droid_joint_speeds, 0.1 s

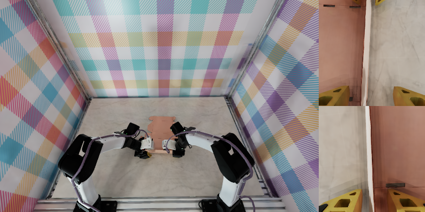R joints 31 107 62 -37 -11 -53, 281 -99 15, 1 23 -97, 100 -8 -1, 24. L joints -25 107 54 -17 41 59, 281 52 34, -5 -70 -72, -100 5 2, 43. Camera -56 -8 860, 64 0 -77, -1 -100 -1

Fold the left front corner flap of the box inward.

[0.00, 0.00, 0.00, 0.00, 0.00, 0.00, 0.74, 0.01, 0.02, 0.03, -0.12, 0.03, 0.10, 0.56]
